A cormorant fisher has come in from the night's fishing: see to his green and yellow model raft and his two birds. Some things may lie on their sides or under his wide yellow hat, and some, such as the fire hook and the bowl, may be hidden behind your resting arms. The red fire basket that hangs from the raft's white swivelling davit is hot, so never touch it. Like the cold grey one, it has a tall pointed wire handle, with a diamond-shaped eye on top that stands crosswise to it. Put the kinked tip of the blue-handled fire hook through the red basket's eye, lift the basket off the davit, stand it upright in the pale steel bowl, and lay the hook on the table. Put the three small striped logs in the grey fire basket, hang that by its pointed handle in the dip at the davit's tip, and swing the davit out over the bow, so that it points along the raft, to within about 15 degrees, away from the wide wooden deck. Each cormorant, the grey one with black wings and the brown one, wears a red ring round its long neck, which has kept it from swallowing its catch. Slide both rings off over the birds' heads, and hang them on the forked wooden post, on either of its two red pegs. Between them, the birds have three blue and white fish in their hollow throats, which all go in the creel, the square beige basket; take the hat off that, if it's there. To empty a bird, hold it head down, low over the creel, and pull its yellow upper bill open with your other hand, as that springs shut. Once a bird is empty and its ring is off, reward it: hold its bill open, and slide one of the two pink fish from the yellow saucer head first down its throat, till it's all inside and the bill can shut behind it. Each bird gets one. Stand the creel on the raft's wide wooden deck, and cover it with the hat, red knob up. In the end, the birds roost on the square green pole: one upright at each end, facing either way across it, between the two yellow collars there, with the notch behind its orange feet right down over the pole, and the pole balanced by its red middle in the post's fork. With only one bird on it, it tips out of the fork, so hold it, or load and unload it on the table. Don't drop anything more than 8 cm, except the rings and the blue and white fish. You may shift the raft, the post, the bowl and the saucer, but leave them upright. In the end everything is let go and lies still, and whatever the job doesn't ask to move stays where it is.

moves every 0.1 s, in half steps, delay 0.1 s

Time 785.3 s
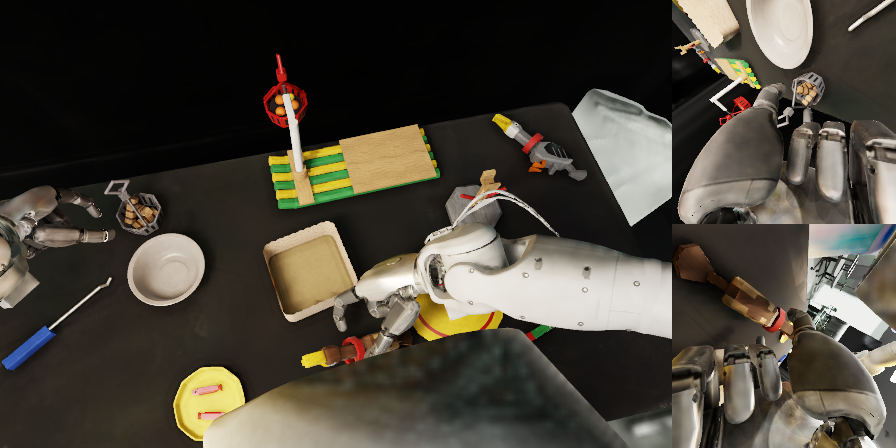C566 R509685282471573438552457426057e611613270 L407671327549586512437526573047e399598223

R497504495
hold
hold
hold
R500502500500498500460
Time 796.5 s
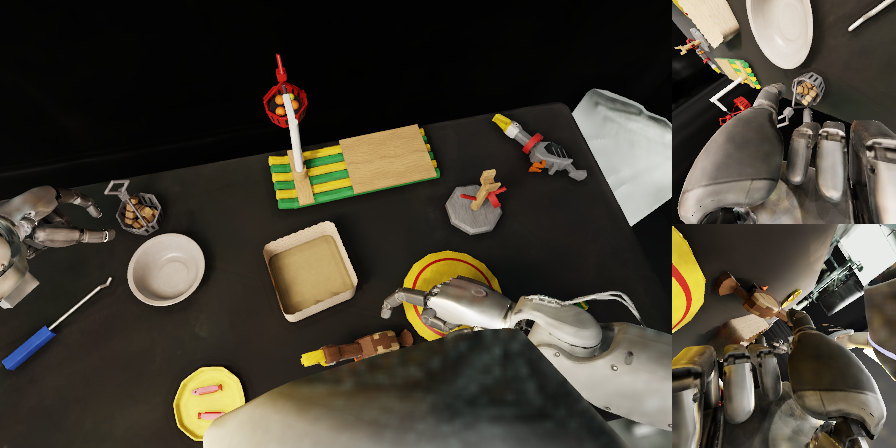C566 R524680285427565477530500405054e631617241 L407671327549586512437526573047e399598223

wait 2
R481520495e488518507
R443554482e461550523
R433556477e456552526
R464524487e478526513
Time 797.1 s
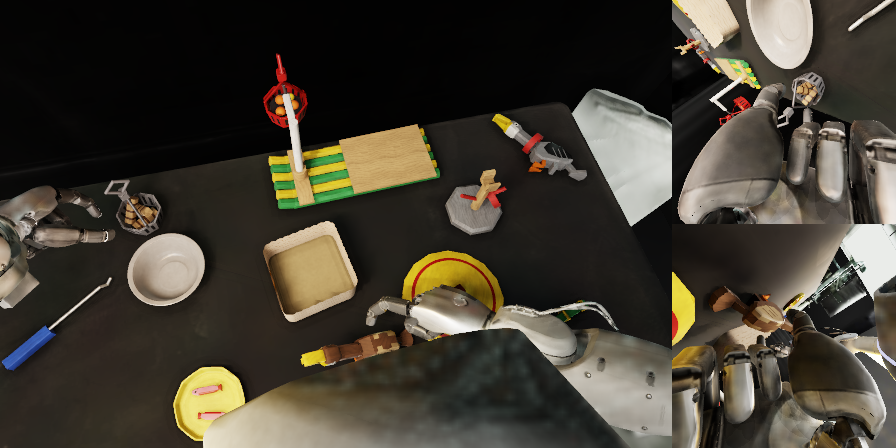C566 R517687282427565477529500404054e627622243 L407671327549586512437526573047e399598223

R492504498
hold
hold
hold
R500500500502500500460
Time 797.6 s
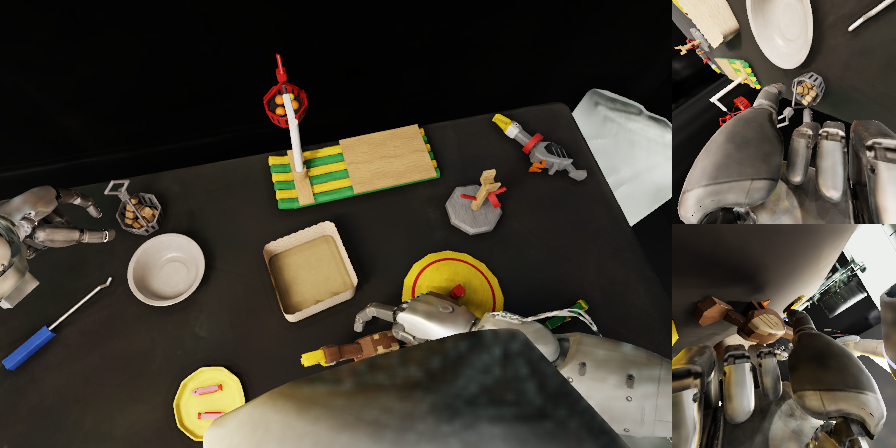C566 R514689281427565477530500404054e625625245 L407671327549586512437526573047e399598223

R500500500502500500460
R500500498500500500471
R500500498500500500476
R500500500500500500476
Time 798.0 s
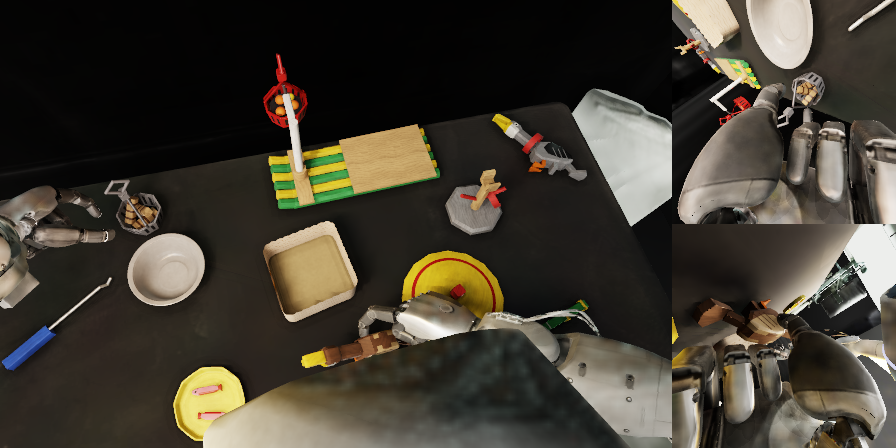C566 R514688281427565478529501404027e625625245 L407671327549586512437526573047e399598223

R500500500500500500476
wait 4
R501476506
R499450512
R495438544
R493436570
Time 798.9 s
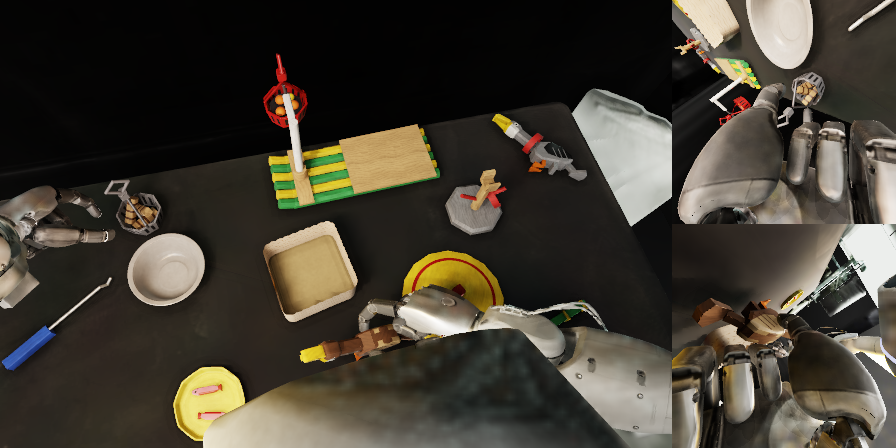C566 R514682284427565478530500404027e626623245 L407671327549586512437526573047e399598223

R491434578
R489436578
R487434579
R487434577
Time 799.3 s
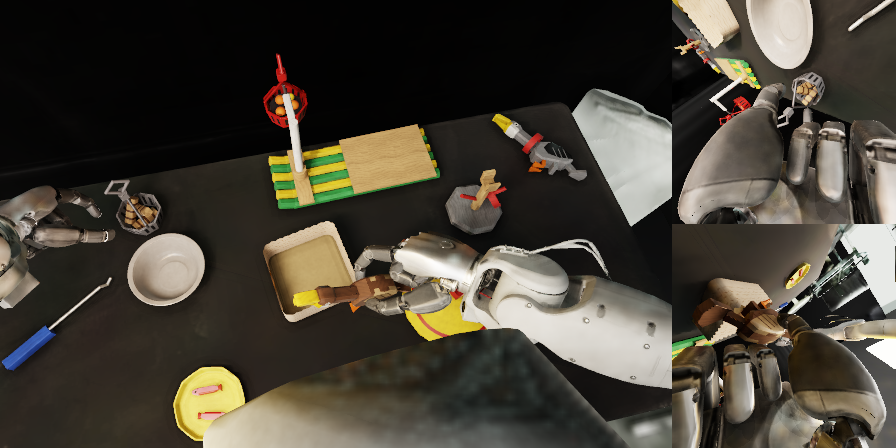C566 R512668301427565478529500404027e624620251 L407671327549586512437526573047e399598223

R493462544
R498488510
hold
hold
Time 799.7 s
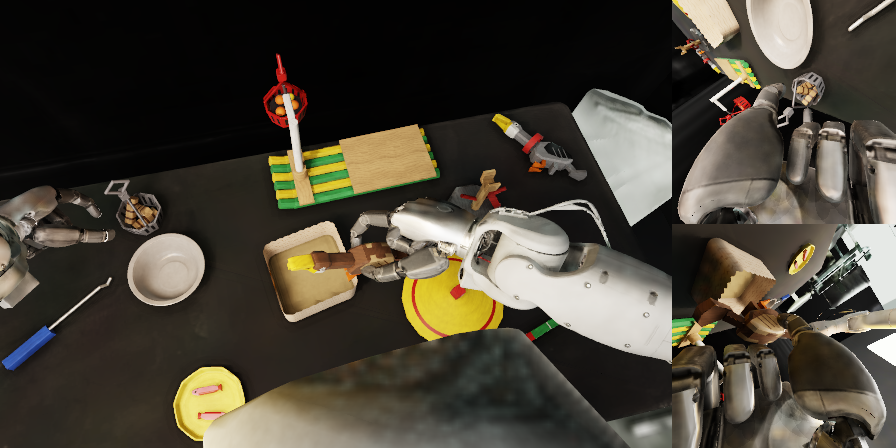C566 R511661308427565478529501404027e622620255 L407671327549586512437526573047e399598223

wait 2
R498500501e497500503
R487502501503494497490e490498514
R475502500508486492490e481494528
R467500502513480489490e473488541
R462500505516476483490e465480551
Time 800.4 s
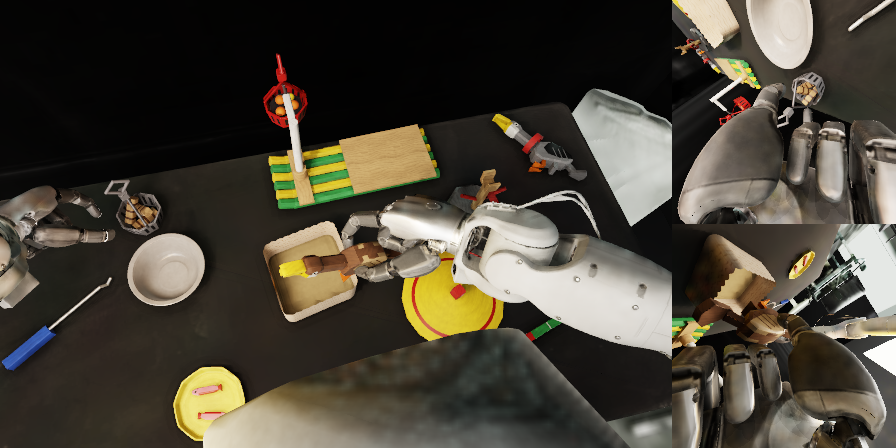C566 R507662308432569476536503407027e619618259 L407671327549586512437526573047e399598223

R461502507520472478490e459470558
R466502514523470473490e454458561
R476502523527470467490e450448560
R487500536529472464490e449436557
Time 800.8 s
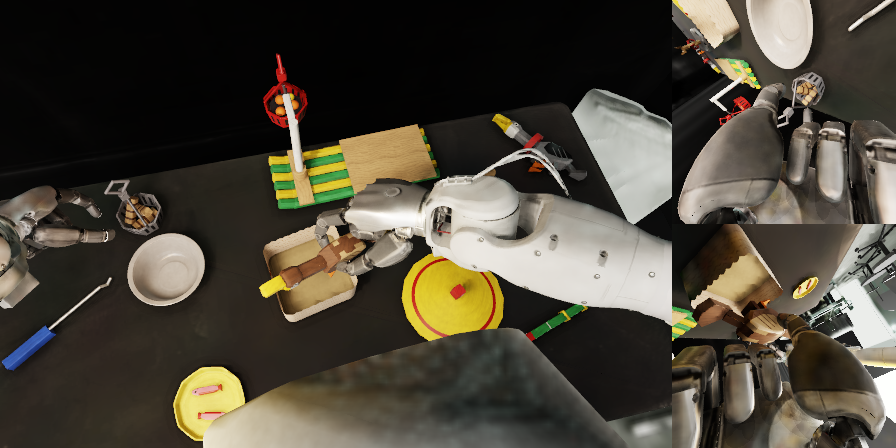C566 R500663311452584475556508418027e611611271 L407671327549586512437526573047e399598223

R501496548530476460490e451428550
R513490555531480458490e453424540
R523482563532484461490e457422531
R529476565529488464490e464428522
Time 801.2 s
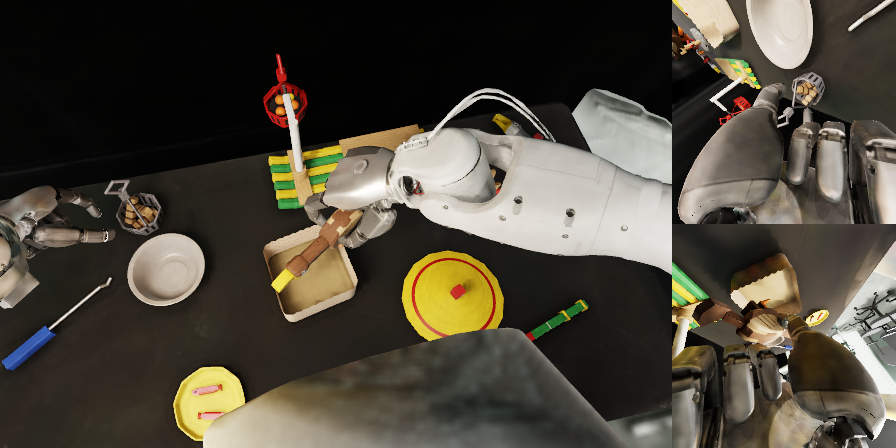C566 R501662322483598491571506430027e601596281 L407671327549586512437526573047e399598223

R531474559524492469490e470438513
R525476547518494478490e478452507
R516484529512498486490e487474503
R506492510505500495490e496490501
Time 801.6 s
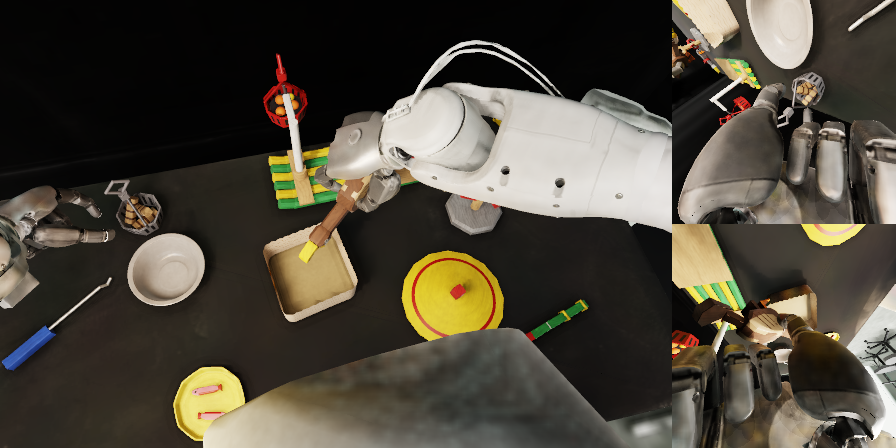C566 R507657333503600506576502435027e595584284 L407671327549586512437526573047e399598223

hold
hold
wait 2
L483480496
L465460491
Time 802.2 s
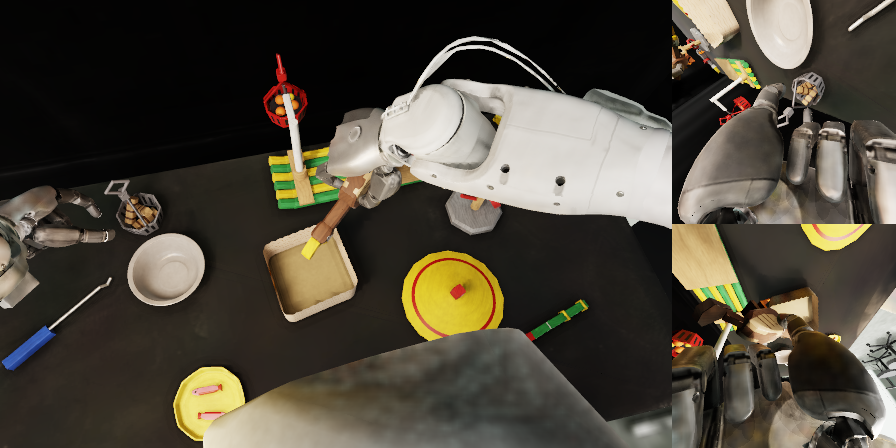C566 R507656333505600508576502435027e594583284 L406670326549586512437526573047e399597222

L475472494
L494492499
hold
hold
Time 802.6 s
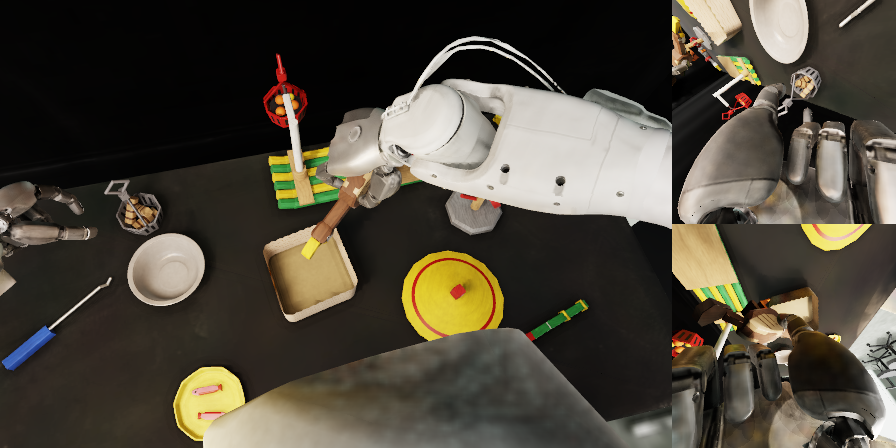C566 R507656333504600508576502435027e594583284 L402666325549586512436526573047e398596220

hold
L509506498500500498500e499506496
L534516494505500495500e498518485
L559526486510498492500e495528470
L573522479515496491500e494532457
L577510474518492492500e494532449
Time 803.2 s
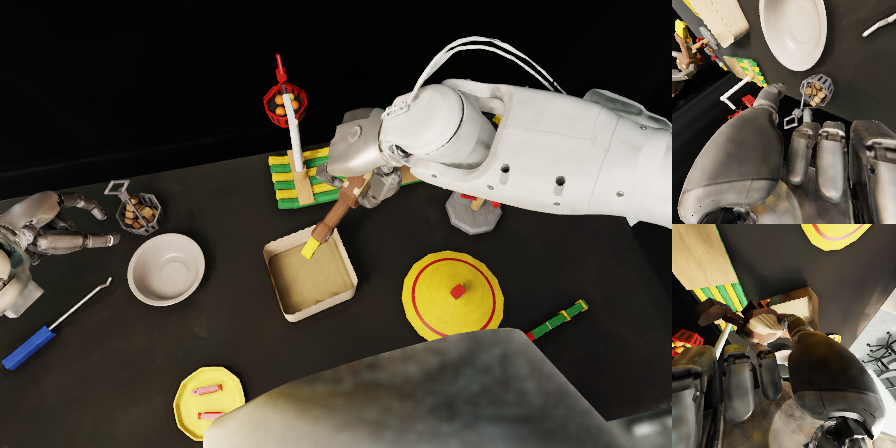C566 R507656333504600508576502435027e594583284 L412669324553583518437524574047e397600216

L569494472518490492500e495528447
L556482475518492494500e495520452
L540478479516492496500e497510462
L522484487509494496500e498504477
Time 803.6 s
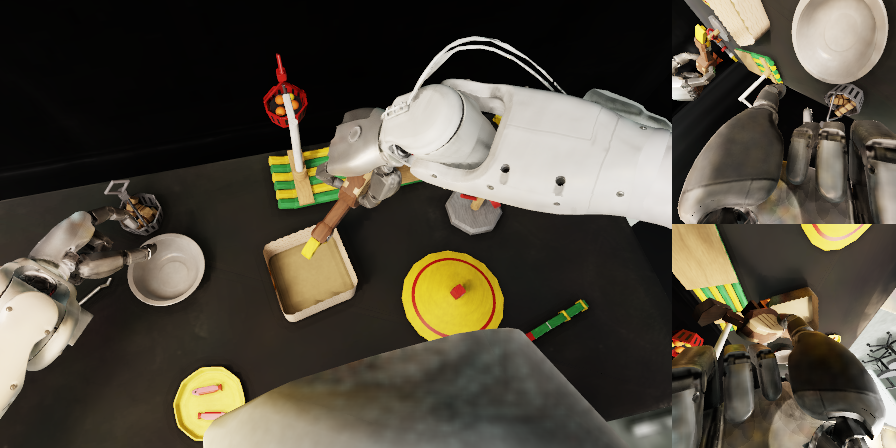C566 R507656333504600508576502435027e594583284 L426667319555577532434517573047e396605206

L508494494e500502492
L500500498
hold
hold
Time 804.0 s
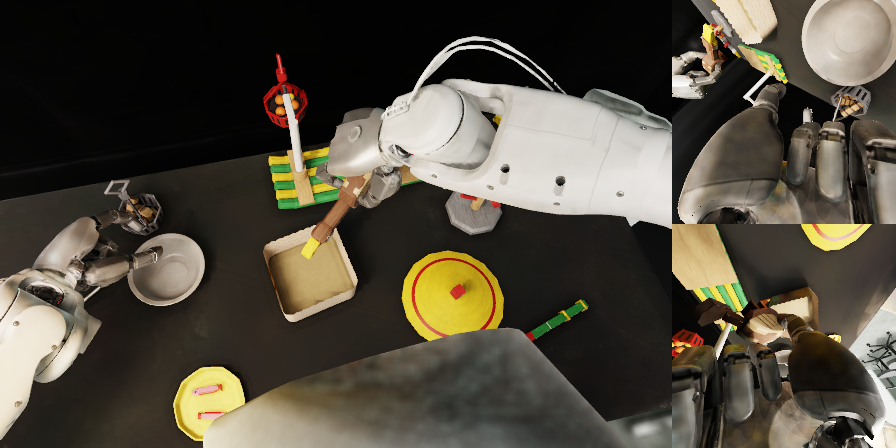C566 R507656333504600508576502435027e594583284 L428666317556575535433516572047e396606204

hold
L508504500500502500500e501504502
L539514499502506500500e506520508
L582526500506512499500e516540512
L616534496509514498500e524560512
L639532489514514495500e535576507
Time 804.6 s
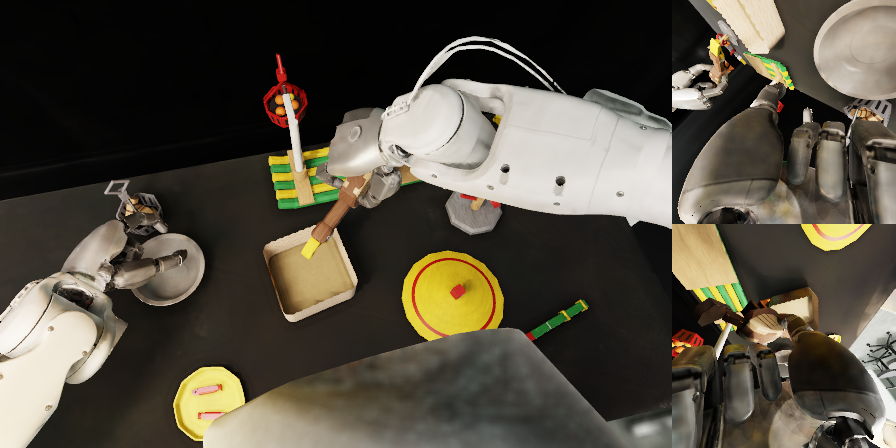C566 R507656333504600508576502435027e594583284 L440669317557574534437513577047e398612205

L649522481517512490500e547586495
L648508475520506484500e556594483
L634492473523498483500e568594467
L606478473523490481500e573586454
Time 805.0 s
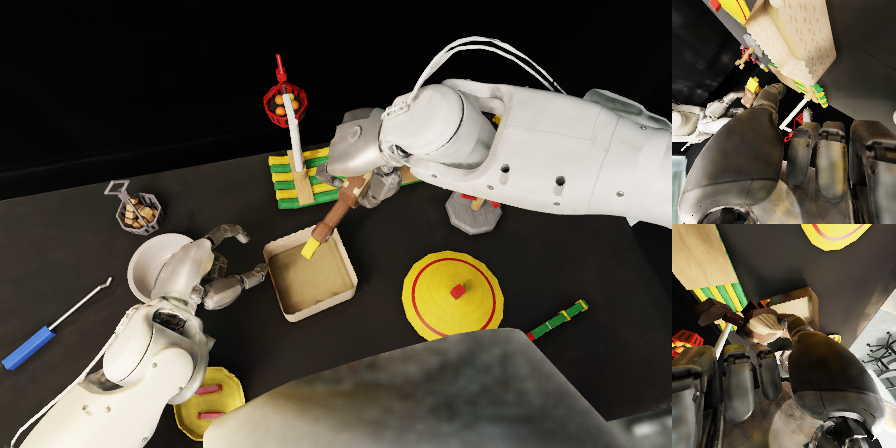C566 R507656333504600508576502435027e594583284 L471672313565564541443506582047e409630203

L577470474521484481500e578576443
L543468476519478482500e579562437
L518470478516474485500e574548436
L500476482511474488500e563532444
